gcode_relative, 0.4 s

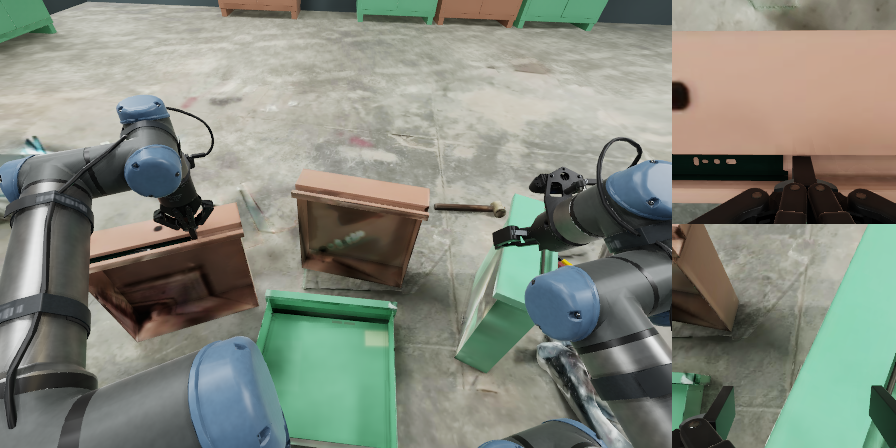R 371 -369 432, 48 -2 -88, -1 -100 2, 87. L 432 361 369, 0 1 -100, 37 -93 0, 0. Camera -77 26 927, 71 -1 -71, 2 -100 3

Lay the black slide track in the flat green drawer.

T2 G91 G1 X-0.2 Y0.8 Z28.5 A-0.1 B0.1 C0.0 S50.4
